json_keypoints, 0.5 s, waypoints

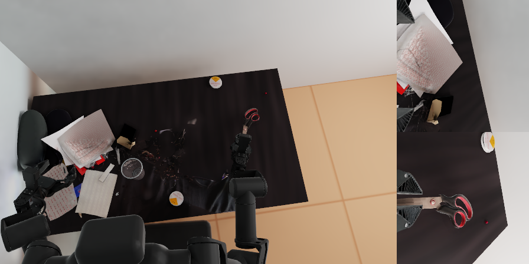R 494 -433 74, 74 -21 -64, -25 -97 2, 17. L 373 322 209, 78 -23 -58, -28 -96 0, 108. Camera 117 -212 1386, 30 -1 -95, -3 -100 0
{"right": {"points": [404.6, -408.4, 151.0, 498.3, -415.7, 74.1, 489.0, -451.1, 74.8]}, "left": {"points": [278.4, 349.2, 278.1, 354.7, 260.2, 209.1, 390.3, 383.1, 208.6]}}

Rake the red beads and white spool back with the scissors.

{"right": {"points": [417.7, -441.4, 153.6, 508.4, -461.6, 77.0, 502.2, -480.6, 77.3]}}
